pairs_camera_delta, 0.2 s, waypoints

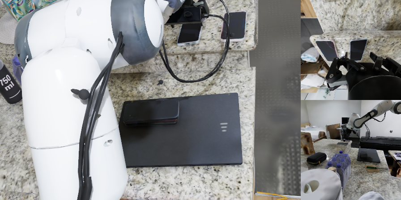R 118 -239 1091, 30 37 88, -95 -1 32, 87. Camera 789, -24 -68 -69

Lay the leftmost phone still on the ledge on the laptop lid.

position x=+0 y=+0 z=+3 rotation rx=+0.4 ry=+0.0 rz=-0.2 grip=+1
